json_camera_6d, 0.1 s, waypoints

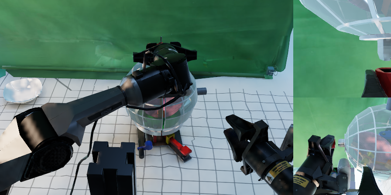R 188 65 711, -45 -58 68, 0 76 65, 35. L 35 -118 805, -7 -34 94, -100 5 -6, 26. Camera 718, 0 -77 -64
{"right": {"position": [0.188, 0.065, 0.711], "rotation": [0.894, -0.286, 0.344, -0.005, 0.763, 0.646], "gripper": 0.035}, "left": {"position": [0.035, -0.118, 0.805], "rotation": [0.025, 0.938, 0.347, -0.997, 0.049, -0.060], "gripper": 0.026}}

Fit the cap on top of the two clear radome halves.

{"right": {"position": [0.189, 0.065, 0.712], "rotation": [0.896, -0.283, 0.341, -0.004, 0.764, 0.645], "gripper": 0.035}, "left": {"position": [0.036, -0.114, 0.810], "rotation": [0.024, 0.938, 0.346, -0.997, 0.048, -0.061], "gripper": 0.016}}
